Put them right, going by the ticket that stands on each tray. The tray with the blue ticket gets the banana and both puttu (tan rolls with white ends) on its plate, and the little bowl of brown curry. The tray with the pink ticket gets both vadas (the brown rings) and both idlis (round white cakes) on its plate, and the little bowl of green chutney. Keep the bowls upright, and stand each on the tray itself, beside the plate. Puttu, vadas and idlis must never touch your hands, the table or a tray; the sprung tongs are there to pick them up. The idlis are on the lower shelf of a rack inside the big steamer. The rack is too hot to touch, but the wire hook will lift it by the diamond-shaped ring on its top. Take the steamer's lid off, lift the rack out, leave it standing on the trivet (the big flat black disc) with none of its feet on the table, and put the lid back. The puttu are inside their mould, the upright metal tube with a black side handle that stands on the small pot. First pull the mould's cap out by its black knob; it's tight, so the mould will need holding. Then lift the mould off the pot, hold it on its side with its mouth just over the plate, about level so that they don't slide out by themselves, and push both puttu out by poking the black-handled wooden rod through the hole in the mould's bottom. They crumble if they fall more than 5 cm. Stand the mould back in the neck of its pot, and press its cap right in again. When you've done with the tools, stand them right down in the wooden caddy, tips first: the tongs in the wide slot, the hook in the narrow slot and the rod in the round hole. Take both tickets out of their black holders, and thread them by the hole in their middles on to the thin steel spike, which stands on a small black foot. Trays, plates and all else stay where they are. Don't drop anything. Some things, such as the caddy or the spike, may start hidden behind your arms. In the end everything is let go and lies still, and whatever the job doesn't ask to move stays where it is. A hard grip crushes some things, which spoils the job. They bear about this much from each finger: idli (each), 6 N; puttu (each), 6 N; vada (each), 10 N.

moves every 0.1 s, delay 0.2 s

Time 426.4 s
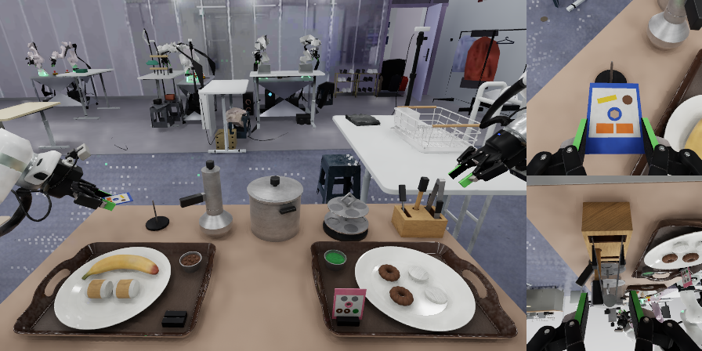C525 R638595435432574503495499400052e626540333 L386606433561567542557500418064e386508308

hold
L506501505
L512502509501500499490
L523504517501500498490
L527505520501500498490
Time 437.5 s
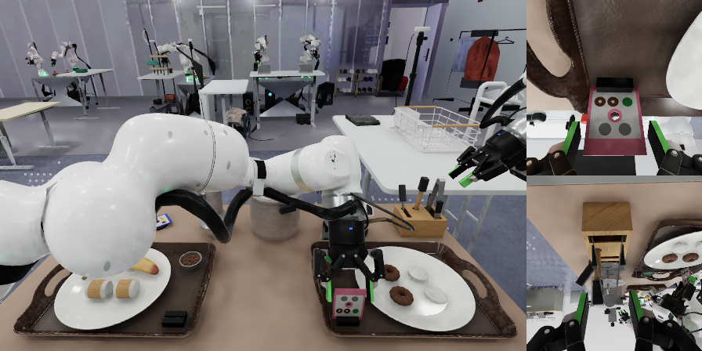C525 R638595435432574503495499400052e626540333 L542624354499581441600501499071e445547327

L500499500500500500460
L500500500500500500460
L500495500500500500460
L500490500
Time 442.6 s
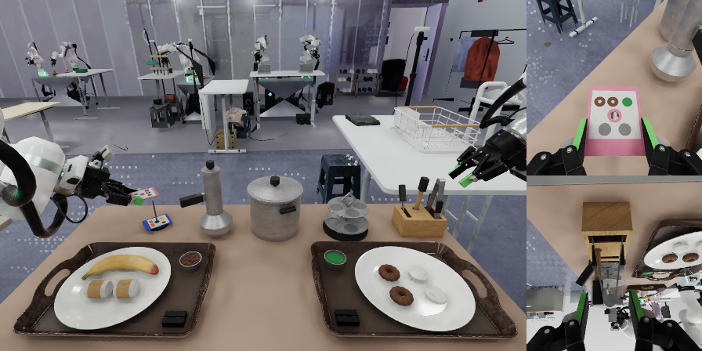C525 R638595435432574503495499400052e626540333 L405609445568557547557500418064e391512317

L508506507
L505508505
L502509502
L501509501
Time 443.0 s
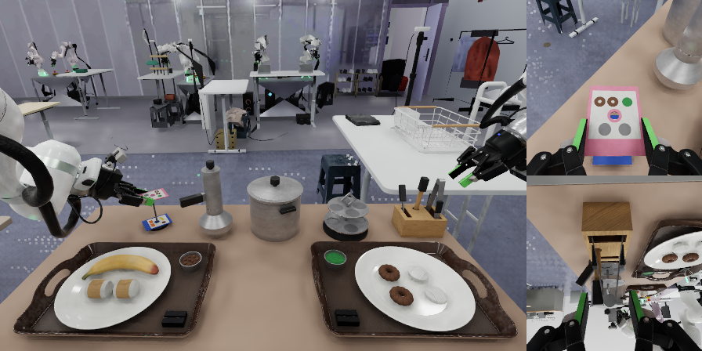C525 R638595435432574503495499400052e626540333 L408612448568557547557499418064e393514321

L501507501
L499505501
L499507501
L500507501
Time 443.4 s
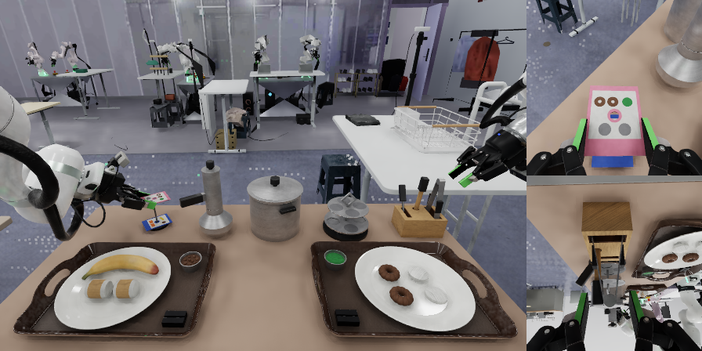C525 R638595435432574503495499400052e626540333 L409615448568557547557499418064e393515322

L499509500
L499511499
L498511499
L498511499
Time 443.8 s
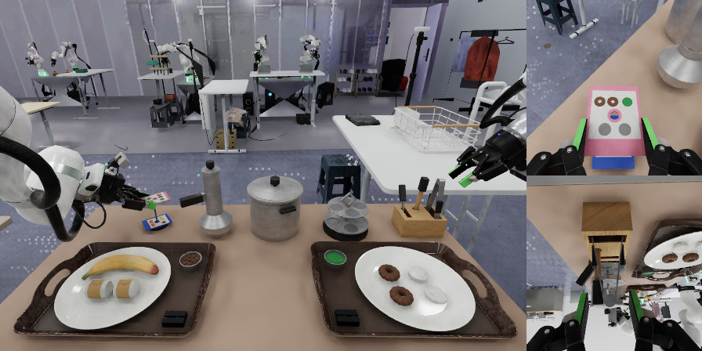C525 R638595435432574503495499400052e626540333 L409615448569555547557499418064e393516323

L498511499
L498511499
L498511499
L498511499
L498511499
L498511499
L498506499
L498501499
L497496498
L497490497
L497493496
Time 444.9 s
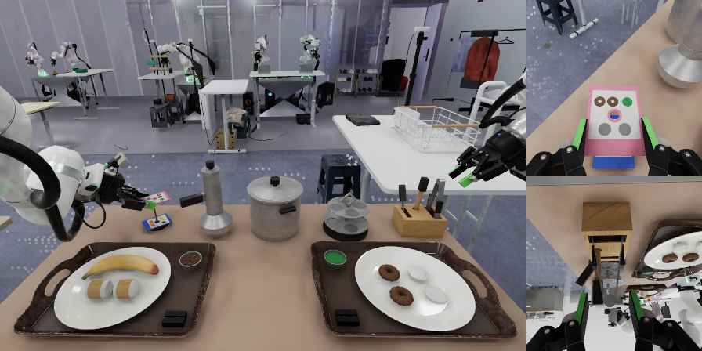C525 R638595435432574503495499400052e626540333 L408615448568556547557500418064e393515322

L496501496498500500490
L497509497
L499508499
L499506500
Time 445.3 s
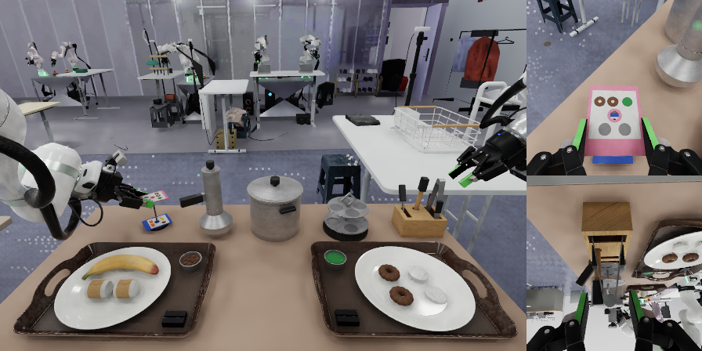C525 R638595435432574503495499400052e626540333 L407615447568557546557498418064e393515321

L500505500
L500505500
L500506500
L499504500
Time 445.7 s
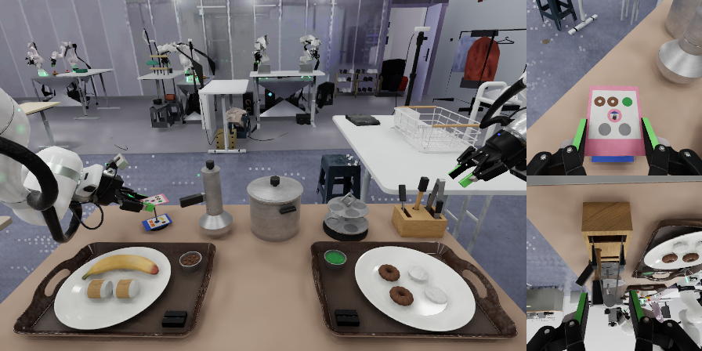C525 R638595435432574503495499400052e626540333 L407617447568557546557498418064e393516323

hold
hold
hold
hold
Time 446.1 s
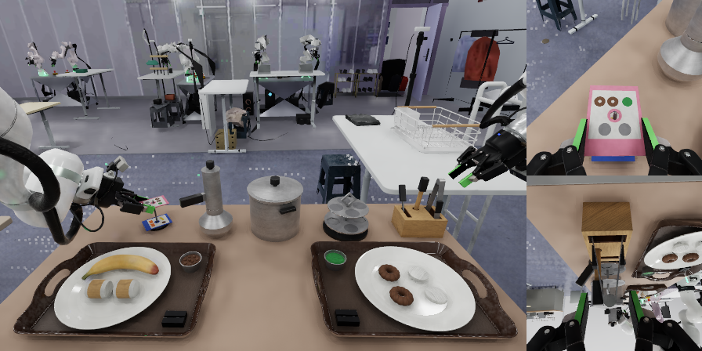C525 R638595435432574503495499400052e626540333 L407618447568557546557498418064e393516324

hold
L500505499
L500510499
L500518500
L500519502
L500518502
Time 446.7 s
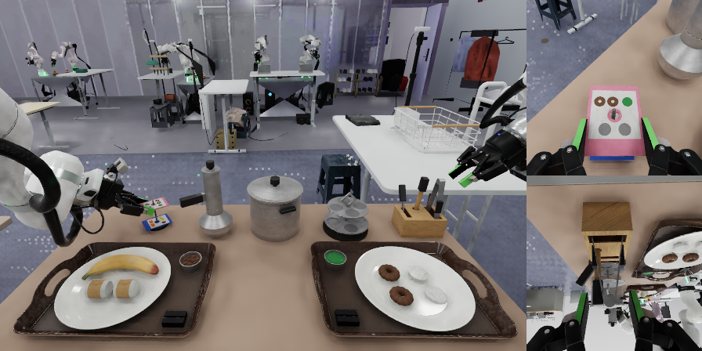C525 R638595435432574503495499400052e626540333 L407622447568557546557498418064e393517325

L500510502
L500508502
L500507502
L499509502
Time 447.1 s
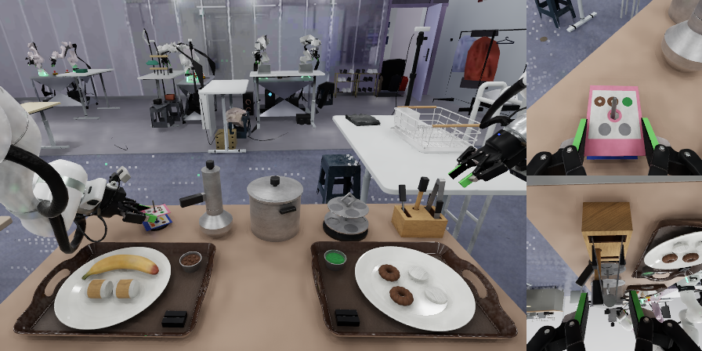C525 R638595435432574503495499400052e626540333 L407627447568557546557498418064e393519328

L499509502
L499507502
L500506501
L500505501
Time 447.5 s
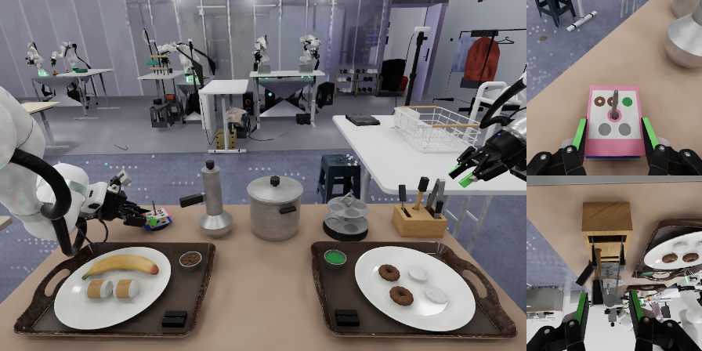C525 R638595435432574503495499400052e626540333 L407630447568557546557498418064e393520329

L500504501501500501515
L500503501501500501515
L500502501500500500515
L499501501500500500509
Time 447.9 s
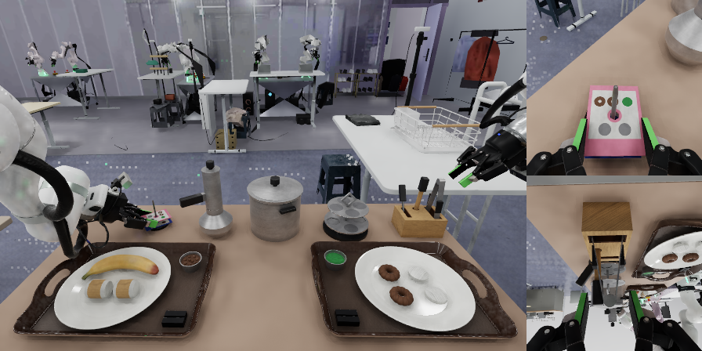C525 R638595435432574503495499400052e626540333 L407632447568557546557499418071e394521330

hold
hold
hold
hold
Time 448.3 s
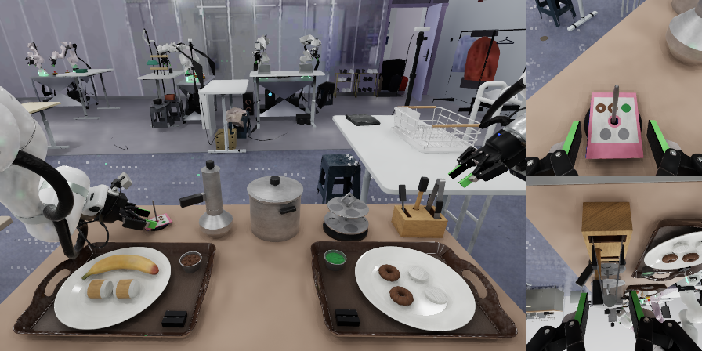C525 R638595435432574503495499400052e626540333 L407632447568557546557499418079e393520329

hold
L497498498
L494495495
L485488489
L480482484
L477475480
L480473479
L486468479499500500505
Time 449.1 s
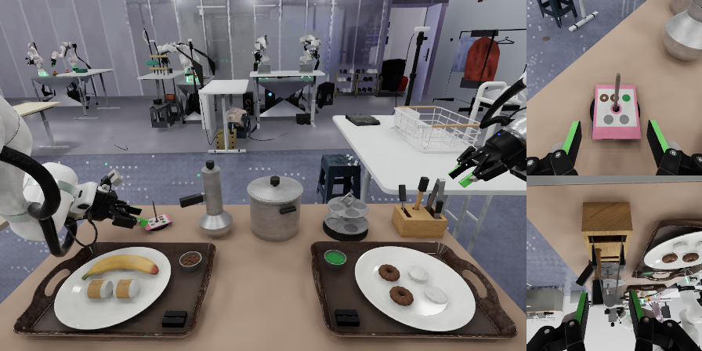C525 R638595435432574503495499400052e626540333 L400625442568557547557499418079e391517324

L491466479499500500505
L497465481499500500507
L500468483
L501478488
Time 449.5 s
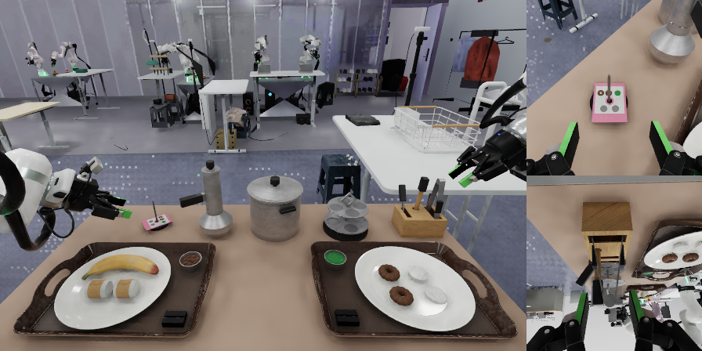C525 R638595435432574503495499400052e626540333 L395611435568557547557499418085e388511313

L500487492
L499497496
hold
hold
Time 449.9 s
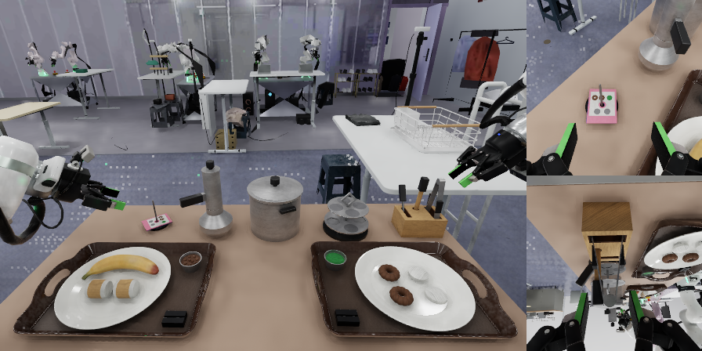C525 R638595435432574503495499400052e626540333 L395604432568557546557499418088e388508306

hold
hold
hold
hold
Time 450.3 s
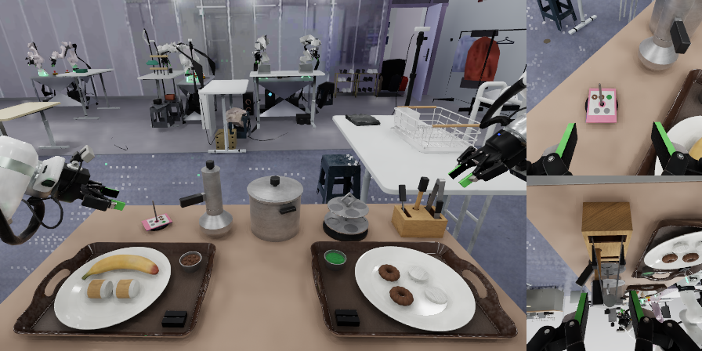C525 R638595435432574503495499400052e626540333 L395604432568557546557499418088e388508306

hold
hold
hold
hold
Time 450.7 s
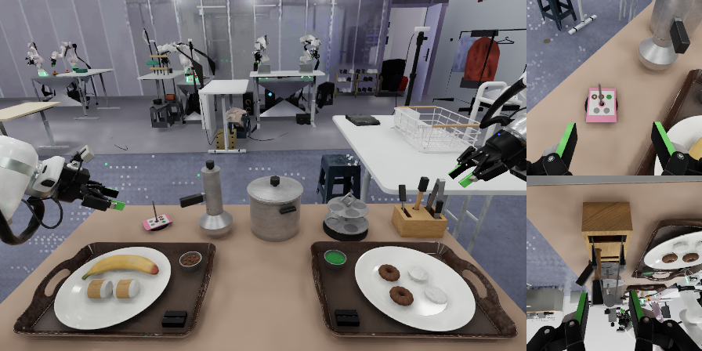C525 R638595435432574503495499400052e626540333 L395604432568557546557499418088e388508306

hold
hold
hold
hold
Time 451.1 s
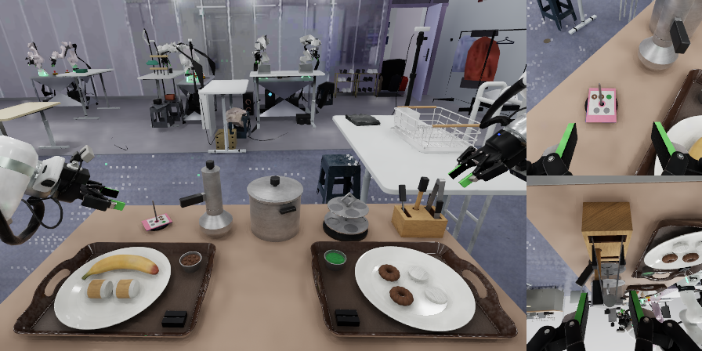C525 R638595435432574503495499400052e626540333 L395604432568557546557499418088e388508306

done
